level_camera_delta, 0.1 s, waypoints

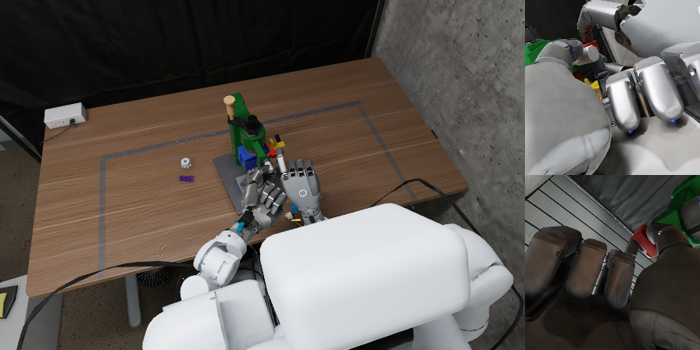R 44 716 531, -23 -7 97, -9 99 5, 12, tips -57 -153 229, -56 -174 231, -30 -144 134, -9 -147 131, 10 -154 122. L 17 713 483, 36 -62 70, 65 70 29, 10, tips -56 159 219, -57 180 223, -30 153 127, -9 155 124, 10 161 115. Camera 993, 0 84 54, 100 0 0

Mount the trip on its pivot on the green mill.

R500499500500501500488t500500500i500500500 L498501502500499501490t500500500i500500500r500500500
